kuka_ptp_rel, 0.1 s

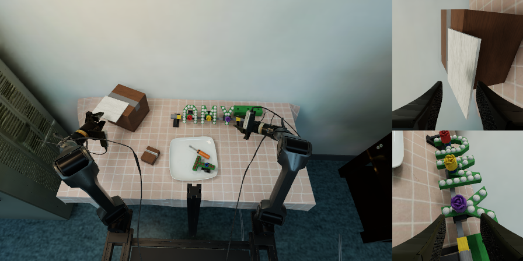R joints -14 118 -63 -87 -57 -5, 459 -220 107, 57 72 -40, 71 -18 68, 42. L joints 43 101 -51 82 -54 38, 409 433 177, 91 -24 -34, -33 8 -94, 41. Camera -190 -1 1019, 54 -1 -84, 1 -100 2

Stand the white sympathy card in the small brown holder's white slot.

R: GRIP(42.6)
L: PTP_REL {A1 -0.90, A2 0.91, A3 -0.64, A4 -1.07, A5 0.60, A6 0.59}
L: GRIP(42.5)
